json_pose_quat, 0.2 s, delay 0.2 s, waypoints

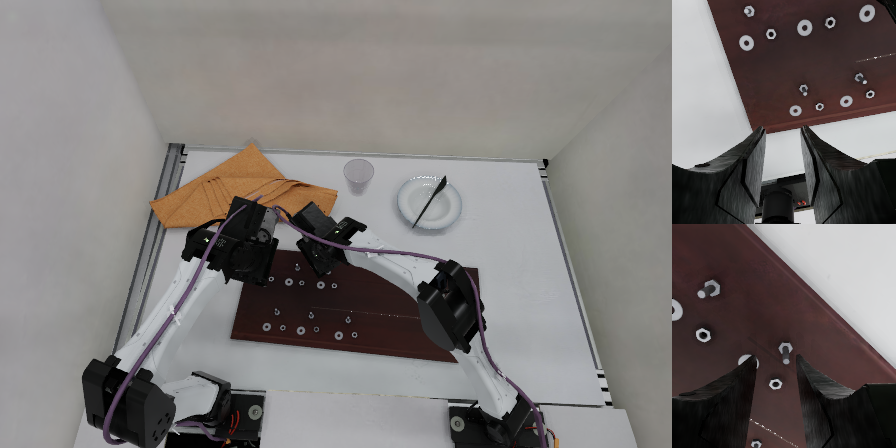R 341 92 49, 33 26 -91, 64 -77 1, 31. L 255 226 167, 40 -10 -91, -22 -98 1, 32. Camera -102 37 995, 51 3 -86, 5 -100 0
{"right": {"position": [0.341, 0.092, 0.049], "rotation": [0.069, -0.917, -0.334, -0.205], "gripper": 0.031}, "left": {"position": [0.255, 0.226, 0.167], "rotation": [0.027, 0.972, -0.108, 0.207], "gripper": 0.032}}

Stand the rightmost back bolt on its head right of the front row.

{"right": {"position": [0.347, 0.086, 0.040], "rotation": [0.071, -0.920, -0.328, -0.204], "gripper": 0.032}, "left": {"rotation": [0.029, 0.971, -0.112, 0.207]}}
